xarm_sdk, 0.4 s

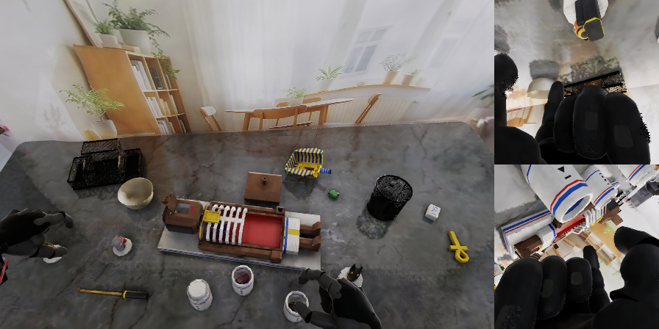R 281 -115 116, 25 95 -19, -96 27 5, 32, tips -18 -129 217, -4 -163 201, -6 -114 116, 1 -118 100, 4 -112 83. L 422 427 79, 8 -48 -87, 99 14 1, 48, tips -27 138 199, -17 193 193, -14 134 98, -5 130 90, 3 129 80. Camera 93 -19 711, 66 1 -75, -1 -100 -2
right.set_servo_cartesian([281.0, -115.5, 116.1, 165.3, 78.9, -120.0])
right.set_gripper_position(290)
right.move_thumb(-17.6, -129.1, 216.9)
right.move_index(-3.7, -163.4, 200.9)
right.move_middle(-6.0, -114.4, 115.8)
right.move_ring(1.1, -117.7, 99.8)
right.move_little(4.0, -112.4, 83.0)
left.set_servo_cartesian([421.8, 427.1, 79.0, 179.4, 29.3, 97.6])
left.set_gripper_position(444)
left.move_thumb(-27.3, 138.1, 199.3)
left.move_index(-17.1, 193.2, 192.9)
left.move_middle(-13.6, 134.2, 98.0)
left.move_ring(-4.9, 129.6, 90.4)
left.move_little(3.1, 128.5, 80.1)

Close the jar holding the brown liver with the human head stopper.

right.set_servo_cartesian([282.3, -115.6, 116.4, 165.3, 78.9, -120.0])
right.set_gripper_position(319)
right.move_thumb(-16.9, -129.8, 216.7)
right.move_index(-3.6, -163.3, 200.9)
right.move_middle(-5.9, -114.4, 116.0)
right.move_little(3.9, -112.5, 82.9)
left.set_servo_cartesian([418.4, 458.8, 75.3, 179.9, 29.2, 98.5])
left.set_gripper_position(466)
left.move_thumb(-27.1, 138.3, 199.3)
left.move_index(-17.0, 193.1, 192.9)
left.move_middle(-13.5, 134.2, 98.1)
